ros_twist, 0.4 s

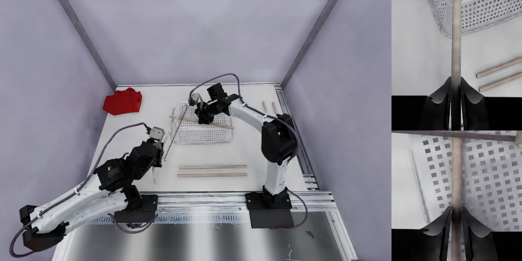R 383 -2 124, 17 69 -71, 97 -24 0, 14. L 178 170 196, 78 -28 -56, -34 -94 -1, 10. Camera -114 14 860, 51 1 -86, -1 -100 -2

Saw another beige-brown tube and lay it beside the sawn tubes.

right_twist: {linear: {x: 0.000, y: 0.000, z: 0.000}, angular: {x: 0.00, y: 0.00, z: 0.00}}
right_gripper: {position: 0.000}
left_twist: {linear: {x: 0.129, y: -0.080, z: 0.010}, angular: {x: 0.01, y: -0.01, z: 0.19}}
left_gripper: {position: 0.000}
